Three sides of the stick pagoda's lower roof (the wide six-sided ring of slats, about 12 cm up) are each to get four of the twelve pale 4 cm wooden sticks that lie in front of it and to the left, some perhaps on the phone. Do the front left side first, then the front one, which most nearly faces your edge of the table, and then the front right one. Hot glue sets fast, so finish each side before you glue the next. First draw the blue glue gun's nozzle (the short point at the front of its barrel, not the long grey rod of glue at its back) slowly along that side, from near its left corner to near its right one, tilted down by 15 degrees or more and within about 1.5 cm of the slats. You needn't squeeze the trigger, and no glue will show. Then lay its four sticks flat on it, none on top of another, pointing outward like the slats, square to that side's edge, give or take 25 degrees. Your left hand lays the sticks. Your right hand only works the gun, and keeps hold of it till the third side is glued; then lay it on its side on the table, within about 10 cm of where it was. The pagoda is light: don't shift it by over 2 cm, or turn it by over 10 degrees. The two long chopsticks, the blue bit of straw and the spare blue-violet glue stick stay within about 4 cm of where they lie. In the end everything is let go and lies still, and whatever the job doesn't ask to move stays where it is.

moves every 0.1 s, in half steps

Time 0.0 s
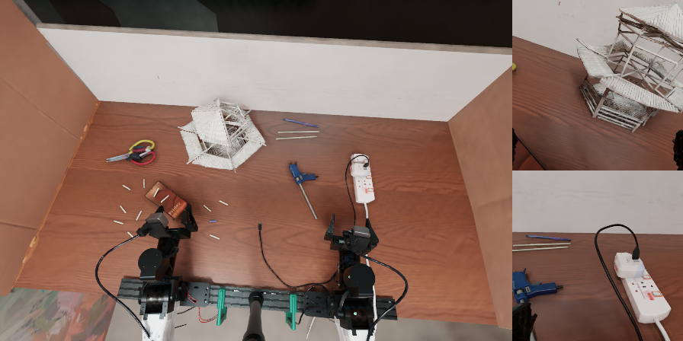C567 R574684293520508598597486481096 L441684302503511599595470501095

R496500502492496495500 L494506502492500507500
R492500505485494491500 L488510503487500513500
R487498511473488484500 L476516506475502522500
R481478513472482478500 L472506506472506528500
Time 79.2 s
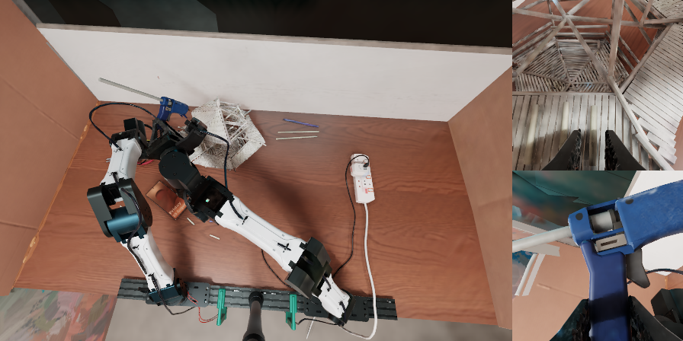C567 R442626339454497589533592521024 L444697356577558528535499406013

R496502496498500506490
R493504492497502514490
R493508486498502522490 L500490500502498500500
R493520486494504522490 L500478500506498500500
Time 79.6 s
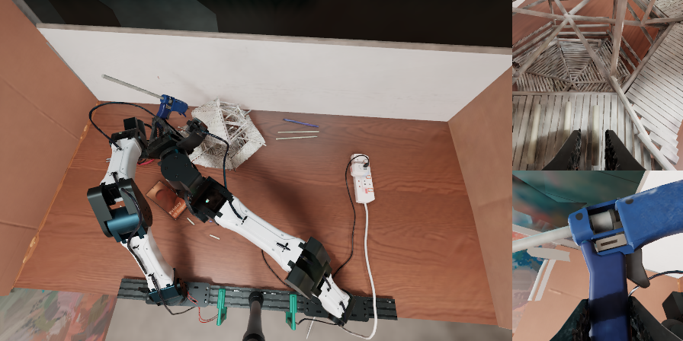C567 R442625339455492589526594521024 L444697356576558529536499407013

R491528481492504523490 L502466498508500501500
R490518477492502527490 L502454498512500503500
R492518476492504527490 L502446496514500503500
R496520478492504527490 L504438496516500503500
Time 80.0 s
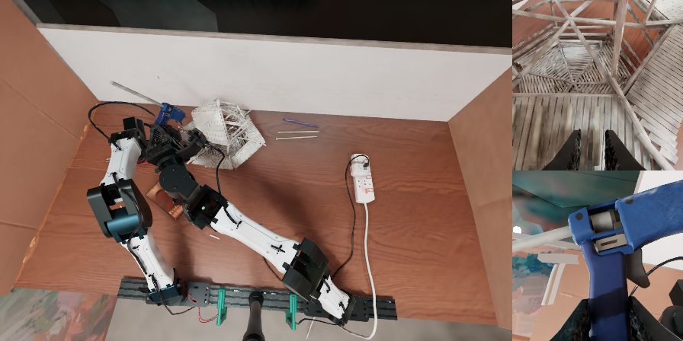C567 R440627336457488590513597519024 L444696356576558529536501407013

R498520478492504529490 L481438489514496503500
R498526478492502529490 L459446483508490503500
R500524476492502531490 L436456476504476506500
R500524476490502533490 L414460474501460508500
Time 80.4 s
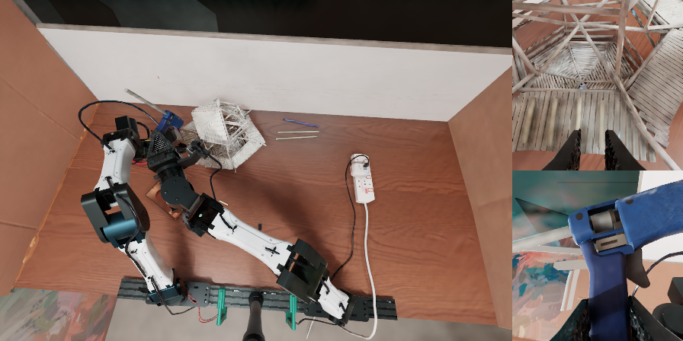C567 R440629333461483591498598518024 L439692355573559536541504409013

R502524476490502535490 L413468466494450506500
R504526478490502537490 L421480463488446505500
R507534479489502539490 L429500457484446501500
R509540479489502539490 L431514453482444501500
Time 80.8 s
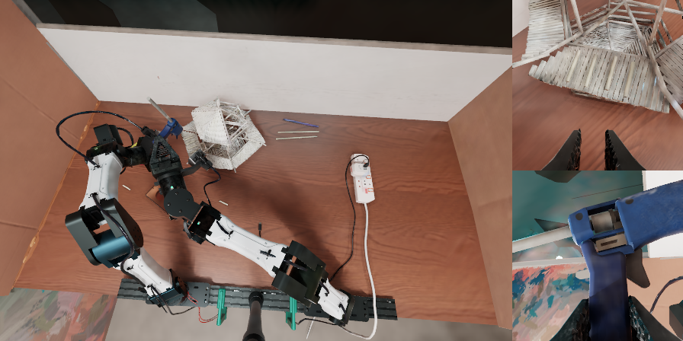C567 R442630329467477592477596516024 L427690352559562552562506422013

R511556481487502541490 L430522447482442501500
R513568481485502539490 L430526445482440501500
R513574487485502539490 L430528443484440501506
R512574493485500541490 L430530441484440501506
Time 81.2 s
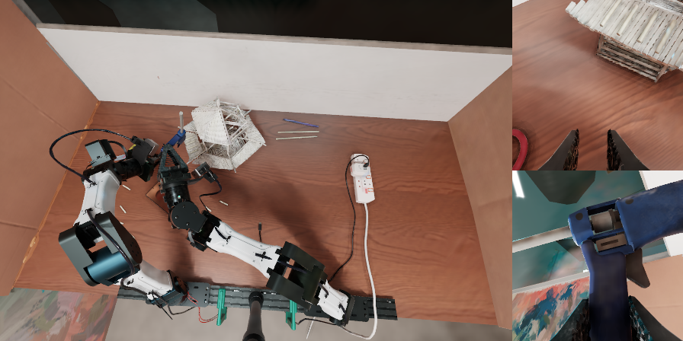C567 R446635326475473593454588514024 L417695346541567562581503442017

R510570499487498543490 L434532438486440501505
R504578504487494541490 L434530438488440501500
R499606514484498527490 L436528438492438501500
R494630524479500513490 L436528438494438500500
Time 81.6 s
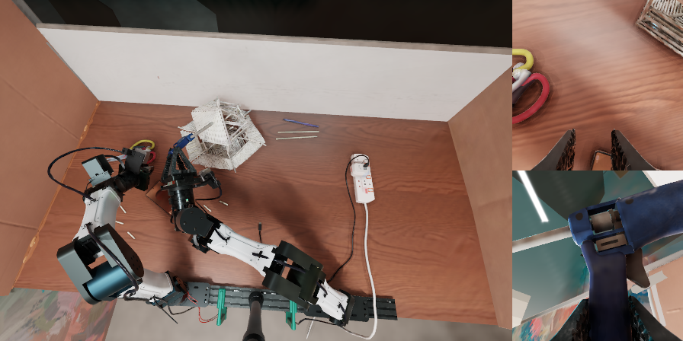C567 R451638326482470594435575511024 L408700340522569569594503467020

R490636529477506492490 L439530434494438498500
R490626527478510477490 L439532432496438498500
R492610525480510467490 L439532430498438500500
R496600524481512463490 L439534430500438500500
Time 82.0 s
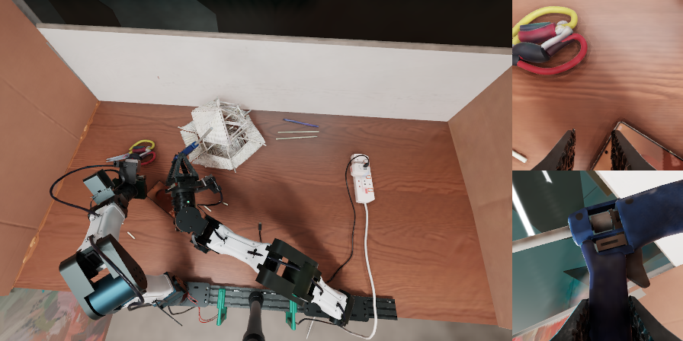C567 R450650328484481597441581506024 L400705333501569572600504494021

R497584520486508471490 L441534426500436500500
R499568516493506480490 L443534424500436498500
R497560514495504484490 L444534422502436498500
R495560512495502484490 L442532422504436500500
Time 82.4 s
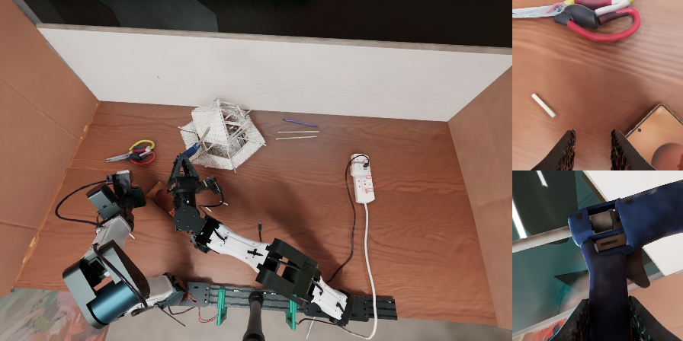C567 R450652329485484598445583506024 L392710325480568571597504523021

R495560512495502486490 L446532419504436500500
R495560512495502486490 L450530419506436500500
R497552510495502488490 L453526423506440500500
R498530506495502492490 L459524427506444500500
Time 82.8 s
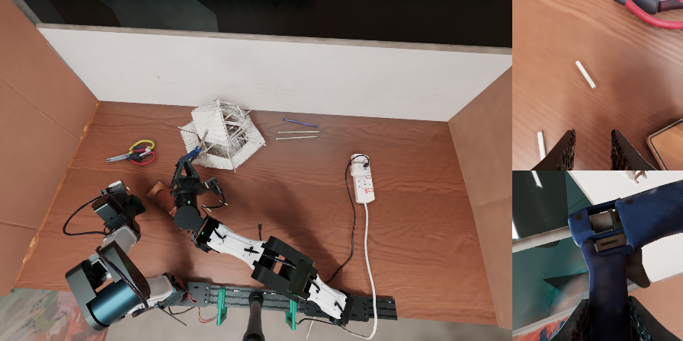C567 R450660330485487598450586504024 L386715317462565566588503548021

R500506502 L463522434506452500500
R500494500 L474518446502464500500
R500494500 L481524453500472500500
R500492500 L483528459500478500500
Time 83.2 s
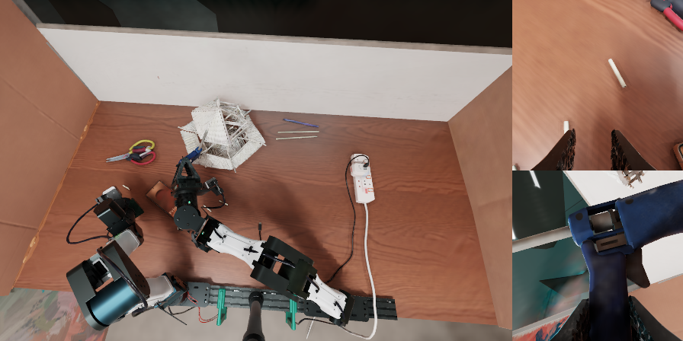C567 R450661330485488598451587504024 L382716313452562562580501560021

R500492500 L487534461498480498500
R500492500 L489536461496482498500
R500490500 L489532463496482498500
R500490500 L489530463496482498500
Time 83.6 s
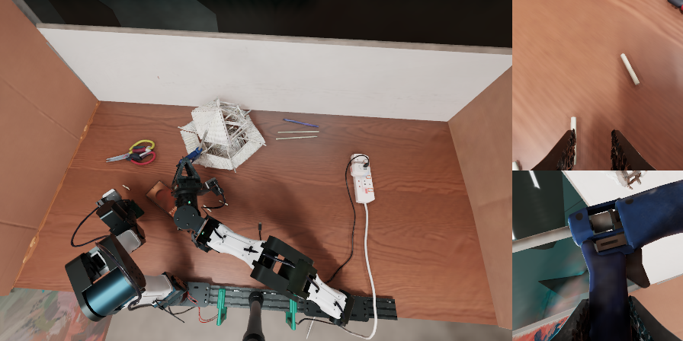C567 R450661330486488598451587504024 L381719312449562560577500564021

R500490500 L491530463498484498500
R500490500 L494524464498486500500
R500490500 L496522464496488498500
R500490500 L498516466496490498500
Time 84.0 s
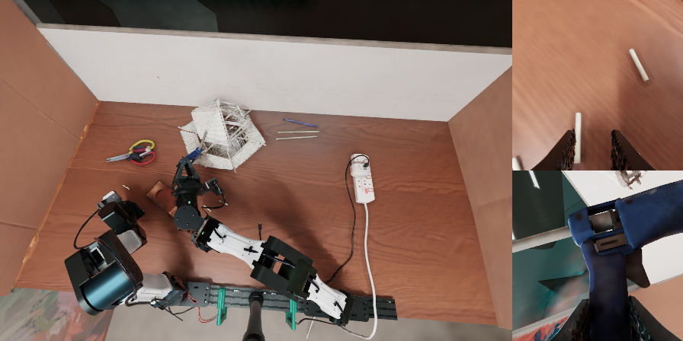C567 R450661330486488598452587503024 L380721311448561559575500566021

R500490500 L496512470496490500500
R500492500 L498512470496492500500
R500492500 L498512470496492500500
R500494500 L498508476496494500500
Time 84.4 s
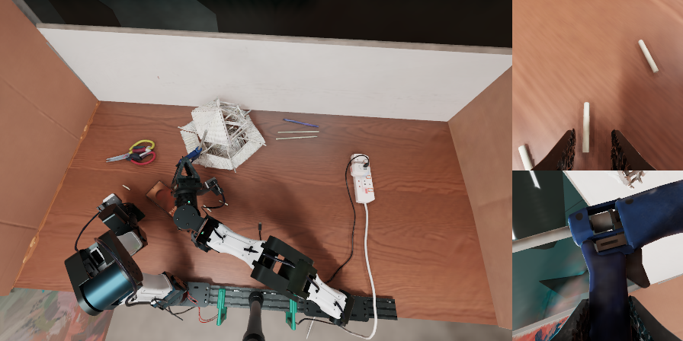C567 R449661330486488598451587504024 L380723309447563557573500568021

R500496500 L497500488
R502496500 L498496496
R502498500 L498496498
L500494498
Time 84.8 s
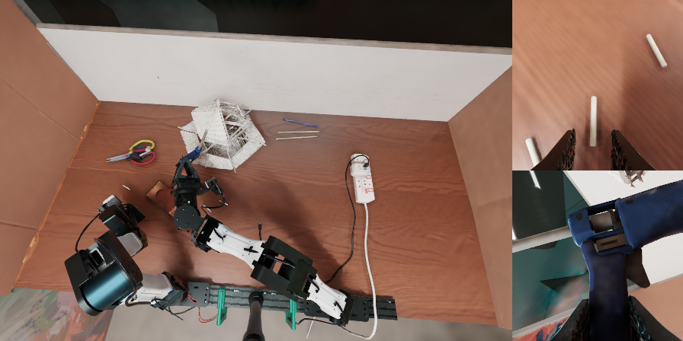C567 R449660331486488598451587504024 L380723307446563555572501569021

L500494500
L500494502
L500496502
hold
hold
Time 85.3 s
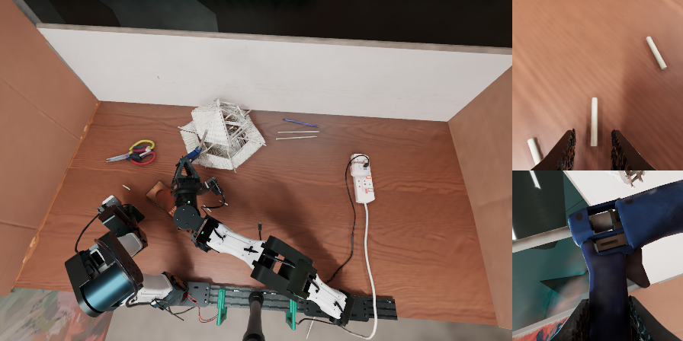C567 R449660331486488598451587504024 L379722307445562556572501569021

hold
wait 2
R494508504499494492490
R487518509497490486490
R481528513495486480490
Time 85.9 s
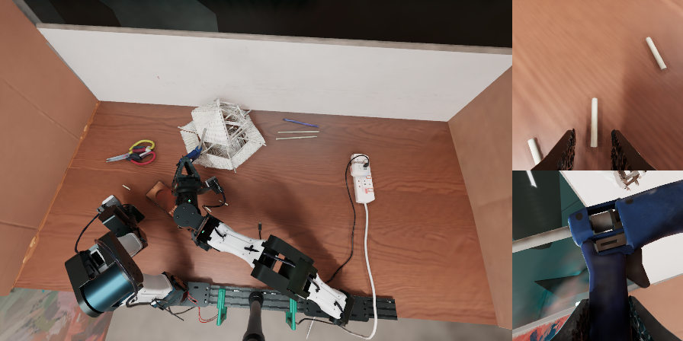C567 R449662331485489598453588502024 L379722307445562556572501569021

R477530514494482478490
R475528514495480480490
R475526512495478482490
R478524507495480486490
